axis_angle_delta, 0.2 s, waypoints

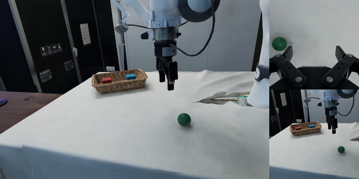R 355 49 109, 0 0 -100, 46 -89 0, 87. Camera 273 653 350, 30 -88 -38, -95 -29 -9

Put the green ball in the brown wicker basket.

position: -2.7 3.5 0.0; rotation: -0.30 0.03 -0.95 0.6; gripper: 8.8
